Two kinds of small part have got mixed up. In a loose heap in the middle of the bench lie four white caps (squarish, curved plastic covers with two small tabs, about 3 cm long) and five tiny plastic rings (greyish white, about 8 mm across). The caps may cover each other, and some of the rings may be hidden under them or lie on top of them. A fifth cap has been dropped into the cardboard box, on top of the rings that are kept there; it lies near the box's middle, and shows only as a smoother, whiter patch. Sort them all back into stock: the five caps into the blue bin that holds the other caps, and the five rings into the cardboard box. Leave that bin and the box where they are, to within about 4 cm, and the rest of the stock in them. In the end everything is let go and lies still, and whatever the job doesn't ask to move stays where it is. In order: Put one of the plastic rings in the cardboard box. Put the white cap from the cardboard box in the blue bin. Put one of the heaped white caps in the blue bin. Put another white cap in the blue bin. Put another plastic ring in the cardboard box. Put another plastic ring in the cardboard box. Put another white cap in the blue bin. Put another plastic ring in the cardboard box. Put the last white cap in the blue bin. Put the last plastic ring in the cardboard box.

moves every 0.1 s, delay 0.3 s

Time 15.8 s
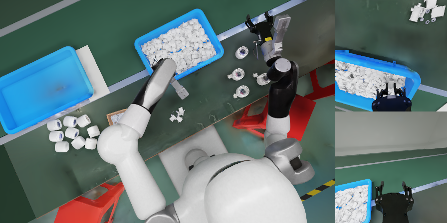C587 R594721362484526595599499517070e622744233 L496770321500596528423518439019e465679235

hold
L500500500500500500514
L500500500500500500511
L500493499499500500507
L501485497
L507475484498503500500
L513470470496505501500
L518478457494506501500e480484488
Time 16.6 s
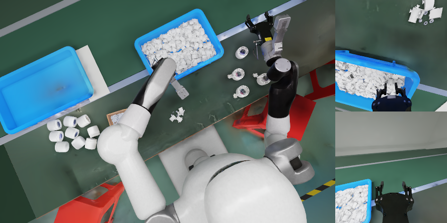C587 R594721362484526595599499517070e622744233 L496768320500596527423517439029e463677235

L522490448494507501500e482489489
L524503443493508500500
L523509443492508501500
L522516444491508501500
L523519445491508501500e503494501
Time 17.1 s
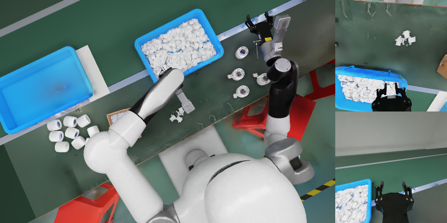C587 R594721362484526595599499517070e622744233 L506761297501599517416510447029e457670231

L518521453492507501500e506495503
L514520463494507501500
L509517477496504500500
L506514486497503500500
L503507494e505497503
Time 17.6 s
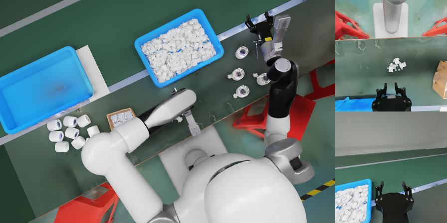C587 R594721362484526595599499517070e622744233 L515770273500600503410501457029e457669231

L502503498e504495502
hold
hold
hold
hold
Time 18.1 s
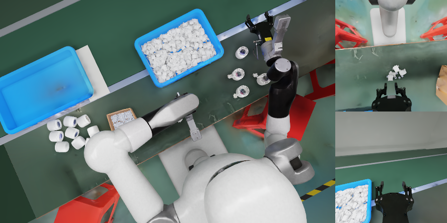C587 R594721362484526595599499517070e622744233 L517773269500600500409500460029e458670232

L501505500
L501510500
L501517499
L501521499
L500517498
L500512499
L500506500500500500483
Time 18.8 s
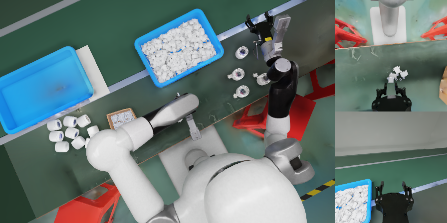C587 R594721362484526595599499517070e622744233 L517779269500600501408500460029e459672232

L500503500500500500483
L500501500500500500488
L500500500500500500493
L500500500500500500493
L500500500500500500493
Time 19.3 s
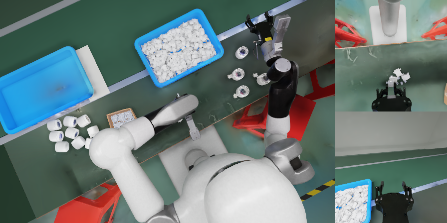C587 R594721362484526595599499517070e622744233 L517782269500600500409500460019e460674233

L500493501
L499487503
L496473517503495499490
L492464529506489499490
L488462543510482499504
L486465549512477498500
L485470553513474496490
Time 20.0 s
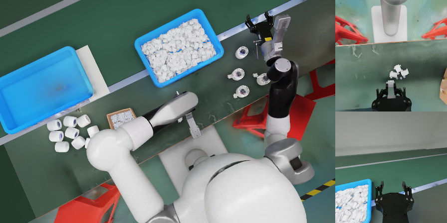C587 R594721362484526595599499517070e622744233 L516773275501600504412502453019e459671232

L485474555514472494490
L484481556514472492504
L484487556514473491500
L485500553512475490490
L487509550511477490490
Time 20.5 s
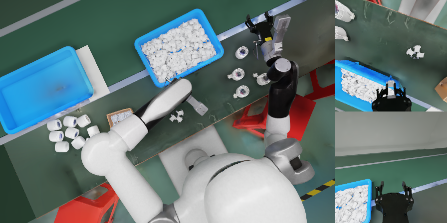C587 R594721362484526595599499517070e622744233 L509758303501596528443524421019e457669231

L492521533508482491504
L497528518506487492500
L499524506503493496490
L501516500
L501506501500500500504
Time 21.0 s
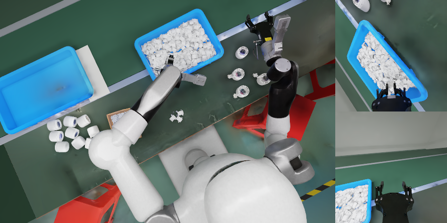C587 R594721362484526595599499517070e622744233 L503763325502588547480547414019e458679232

L500503500
L500500500500500500490
hold
L500500500500500500504
L500501500500500500514
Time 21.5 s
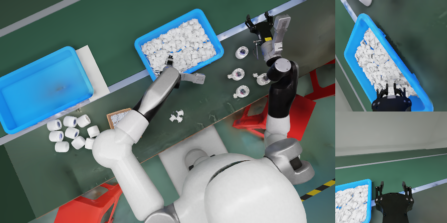C587 R594721362484526595599499517070e622744233 L503767325502588547483547414019e459684232

L500501500500500500511
L500493499500500500507
L500484498
L499473484497494497500
L500467469493488494500
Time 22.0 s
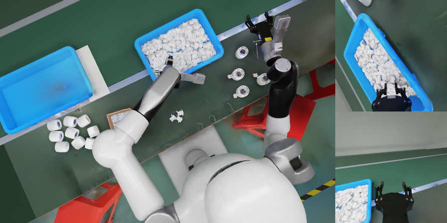C587 R594721362484526595599499517070e622744233 L503767324502588547482547413029e458682231

L502476454491484493500
L502488443491482492500
L503503436489480492500
L503510437487478492500
L505516438487477493500
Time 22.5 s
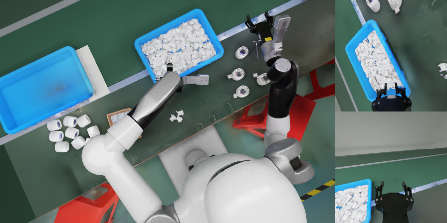C587 R594721362484526595599499517070e622744233 L503757305501593536507536407029e451678227

L503519439487476494500
L497523435486474498500e497467498
L494528425484470499500e496476496
L493533423483468500500e496487496
L492535423482467502500e498490498
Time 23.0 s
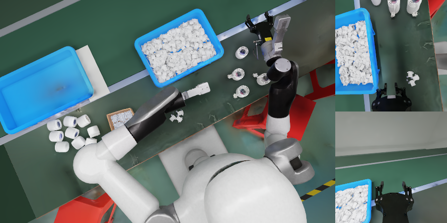C587 R594721362484526595599499517070e622744233 L507763280504598519541516410029e445678222

L490532436485473503500
L489527451488479504500
L493517470492489503500e506486505
L497505492e507483506
L498498503
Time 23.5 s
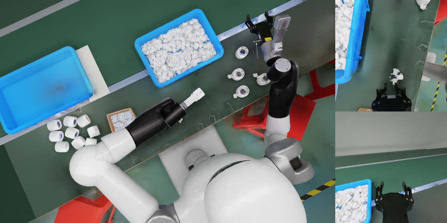C587 R594721362484526595599499517070e622744233 L506774257501600502570501429029e445674222

hold
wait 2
L499505500
L498510499500499500500
L498517498e505498505
L499521498e508498507
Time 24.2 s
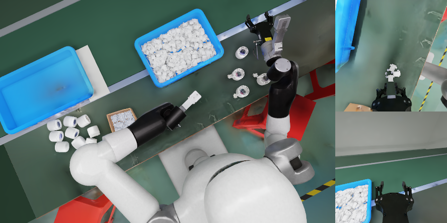C587 R594721362484526595599499517070e622744233 L505776256500600501571501430029e447672223

L498515500
L499510499
L500505499500499499483
L501502499500499499483e505492504
L500501499500500500489e506490504
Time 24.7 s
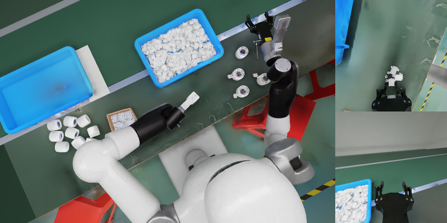C587 R594721362484526595599499517070e622744233 L504783255500600500572501430029e449672225

L499500499500501501493
L500500499500500500493
L500500499500500500493
hold
hold
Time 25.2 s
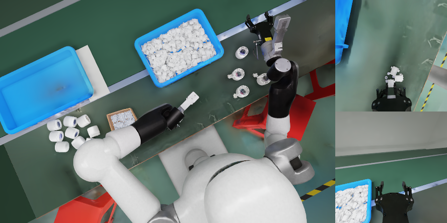C587 R594721362484526595599499517070e622744233 L505784255500600501572500431019e450670226

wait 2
L500493502
L499486503
L497474519502500500490
L495465532504499500490
L492464548508498500504e507472499
L490468554510499500500e509475501
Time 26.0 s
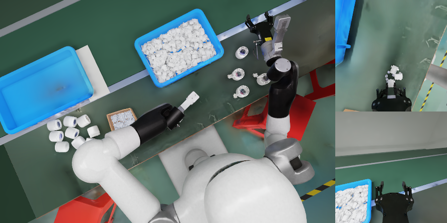C587 R594721362484526595599499517070e622744233 L504779257500600500572500430019e450667225

L487473560512499501490
L489477560513498501490
L490482561513498500504
L491485561513498500500
L490490561513498500490
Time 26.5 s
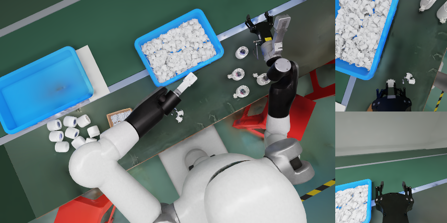C587 R594721362484526595599499517070e622744233 L499764284500598518574512433019e453659226

L491494561513499499490
L491501558511499499504
L491508554509498500500
L493517539507498500490
L496523527505499500490e509531508
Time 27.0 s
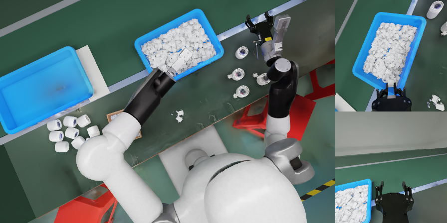C587 R594721362484526595599499517070e622744233 L494759316500591540575526440019e457663230

L498521513502500500504e504526504
L502516503
L501507501500500500490
L500502501
L500500501500500500504
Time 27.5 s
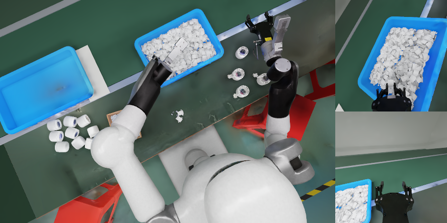C587 R594721362484526595599499517070e622744233 L492767328499588547576531443019e462673234

hold
L500500500500500500490
hold
L500501500500500500514
L500501500500500500511
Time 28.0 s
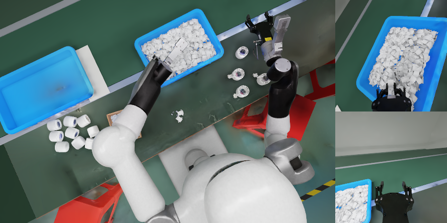C587 R594721362484526595599499517070e622744233 L492768329499588547576531443019e463674234

L500493499500500500508
L500485497
L503475482497500500500
L506471466494499500500
L510479453492499499489e475488483
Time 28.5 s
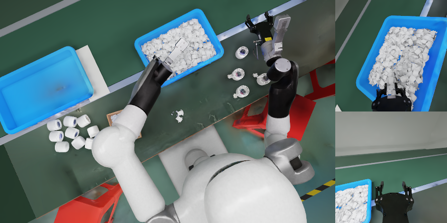C587 R594721362484526595599499517070e622744233 L492766328499588547576531443029e461672233

L511491444491499499489e475495482
L513502439489499498492
L512506440488499498500
L512511441487499499500
L511515441487499499500e497490495
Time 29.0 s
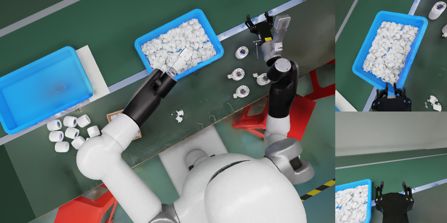C587 R594721362484526595599499517070e622744233 L497759302499595532578521441019e453666227

L511519442488499499500e500490498
L507521445489499501500
L507523454490499500500
L507524462491499500500
L505520476494499500500
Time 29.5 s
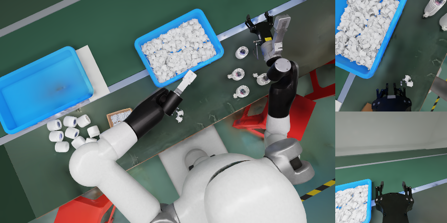C587 R594721362484526595599499517070e622744233 L503768272500600510580506440018e450664225

L503516488496500500500e508500506
L500508496e506497504
L498502500
hold
hold
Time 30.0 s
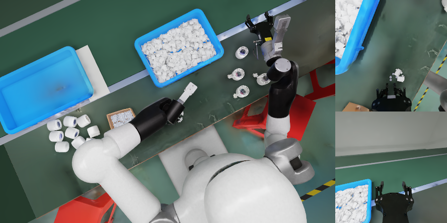C587 R594721362484526595599499517070e622744233 L505776261500600500580499440018e451666226

L499505499
L498510498
L499518496
L500522497
L501518497
L501512498
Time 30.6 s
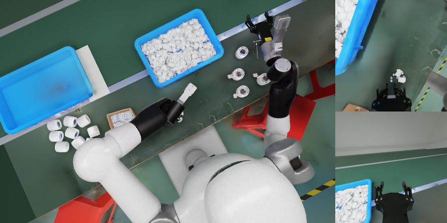C587 R594721362484526595599499517070e622744233 L504780261500600501580501440018e451668227

L501506499500500500487
L501503499500500500487
L501502497500500500493
hold
hold
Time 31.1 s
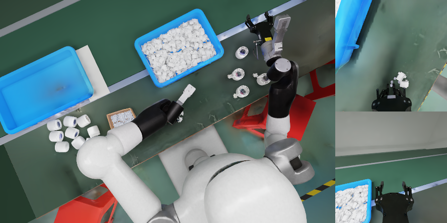C587 R594721362484526595599499517070e622744233 L504785261500600500580500440007e452671228

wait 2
L498494498
L497488498
L483475497500502500500
L473465494500505500500
L460463493501507500500
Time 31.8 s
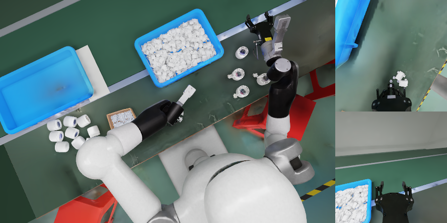C587 R594721362484526595599499517070e622744233 L504783260500600500580500440007e449669225

L455466491501509500500
L449471488501510500500e475471457
L448475488501511499500e481469457
L444483487501511501500
L443489486501510501500
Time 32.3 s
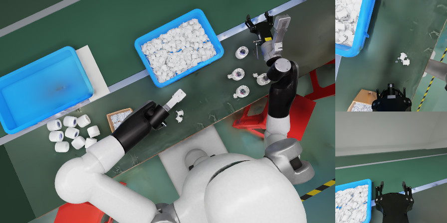C587 R594721362484526595599499517070e622744233 L485768254501600499569499428007e439659210

L449505485500510500500
L454518488501509500500e484515472
L471526491500506500500e484528482
L488530495500504499500
L497522498500503500500
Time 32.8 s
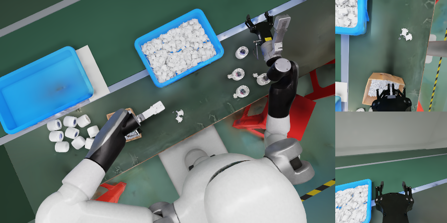C587 R594721362484526595599499517070e622744233 L457767248499600500552501414007e432652195

L498514499e495519497
L500506501e495515495
L502502500
hold
hold
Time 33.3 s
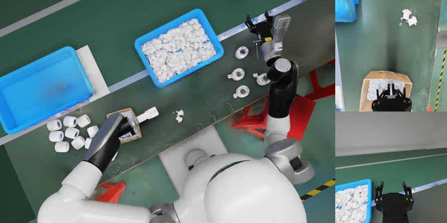C587 R594721362484526595599499517070e622744233 L454777246500600500549500413007e428661191

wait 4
L500500501500500500511
L500500501500500500511
L500493501500500500508e496507490
L500485500e495506486
L507469502501502499500
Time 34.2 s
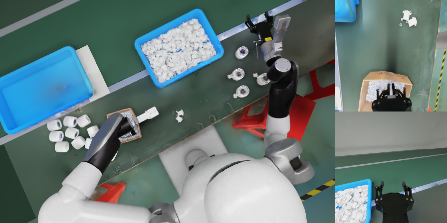C587 R594721362484526595599499517070e622744233 L454776246500600500549500413015e427661190

L511456504500506499500
L525454513501508500500
L539460518502509501500e508488517
L552480519501511500500e511499533
L557499521500512499500
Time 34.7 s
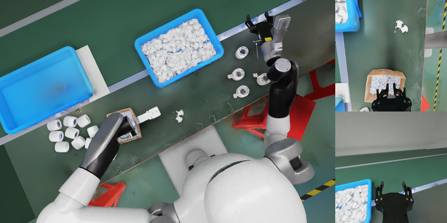C587 R594721362484526595599499517070e622744233 L459761248500600500544500410016e428659190

L558515518499512500500
L557522519500512500500
L555529516499511500500
L552533515499511500500
L544532511499510499500
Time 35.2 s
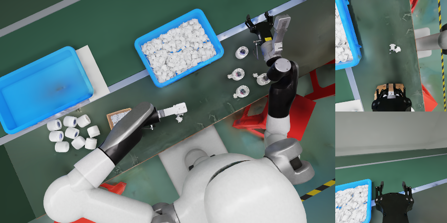C587 R594721362484526595599499517070e622744233 L486760258500600501525501403016e436660207

L535530510499508499500
L521522507499505500500e521509520
L512516502500503500500e514503512
L503508501
L500503499
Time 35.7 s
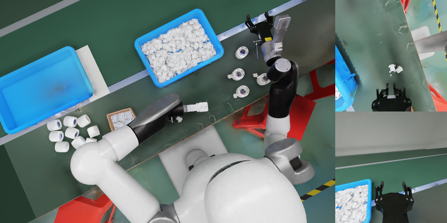C587 R594721362484526595599499517070e622744233 L506774265501600500511500401016e448670224

hold
hold
L500506499
L499511498
L499518498
L500522499
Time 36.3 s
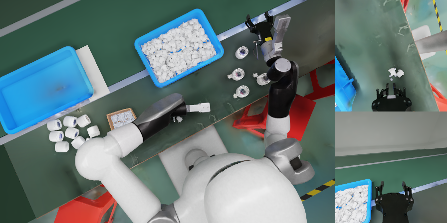C587 R594721362484526595599499517070e622744233 L507777265501600501510501400016e451671227

L500518498
L500512498e506502505
L500505500499501500489e506497504
L500502500499501501489
L500502499500500501494
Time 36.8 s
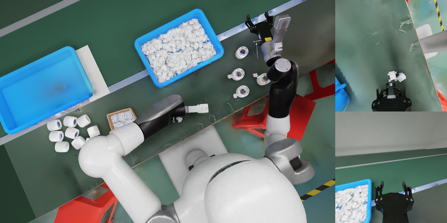C587 R594721362484526595599499517070e622744233 L507785264501600501510501401016e452675228

hold
hold
hold
hold
L498494499
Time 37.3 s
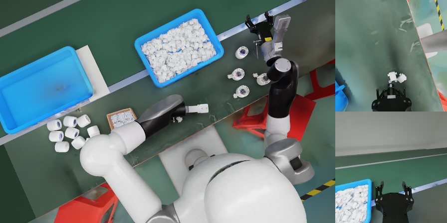C587 R594721362484526595599499517070e622744233 L506785264500600500509500400007e452673228

L496487499
L482475497
L470466494500499500500
L456465492500497500500
L450467490501497500500
L444473489501496501500
L443476488500496501500
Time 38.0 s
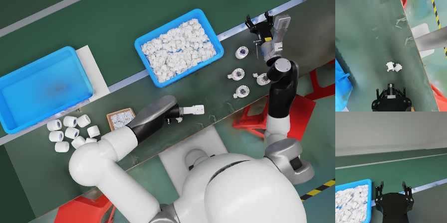C587 R594721362484526595599499517070e622744233 L496773261501600499510499401007e445664220

L441484487500496500500
L440490487501496500500e475502452
L446506486500496500500e477517459
L454520488500496499500
L470528490499497500500
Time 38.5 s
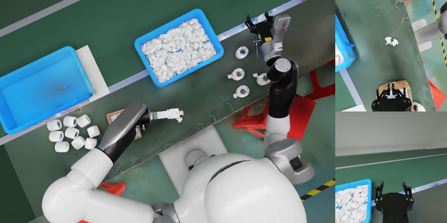C587 R594721362484526595599499517070e622744233 L466763255499600500515500401007e434656201

L483531494499497500500
L494524497e494525496
L497516497e495523495
L501508498
L500503499
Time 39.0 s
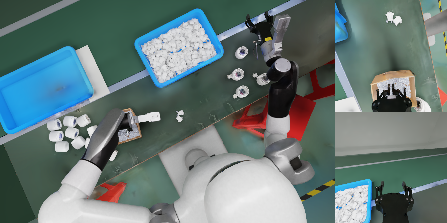C587 R594721362484526595599499517070e622744233 L452775252499600500519500402007e428663192

hold
hold
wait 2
L500500500501500500511
L500500500500500500511
L501493500500500500508
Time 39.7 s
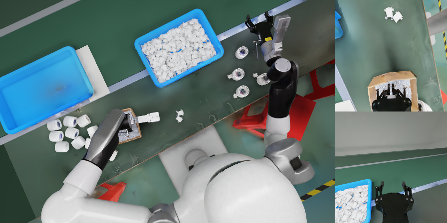C587 R594721362484526595599499517070e622744233 L453777251500600500520500402007e427667191

L501485500
L507468502
L512456503e499488490
L527455509501499500514e502488501
L540461511501498500514
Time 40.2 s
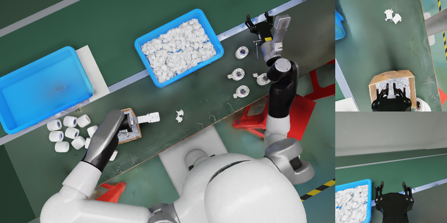C587 R594721362484526595599499517070e622744233 L454771251500600499520499402016e427665191

L553477512501499500509
L558491513
L561504511500500500500
L560511511500499500500
L559518509499499499500
